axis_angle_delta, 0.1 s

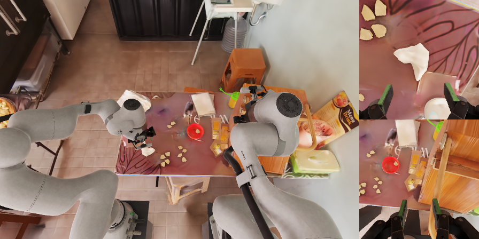R 348 -288 395, 42 3 -91, 17 -98 4, 45. L 383 187 85, -3 -1 -100, -35 94 0, 86. Camera -106 -15 1124, 52 0 -85, 2 -100 1

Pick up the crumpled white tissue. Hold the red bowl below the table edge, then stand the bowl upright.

right position: 0.8 3.7 -0.2; rotation: -0.21 0.51 0.84 13.9; gripper: 3.6
left position: 0.0 0.0 0.0; rotation: 0.89 0.39 -0.23 0.1
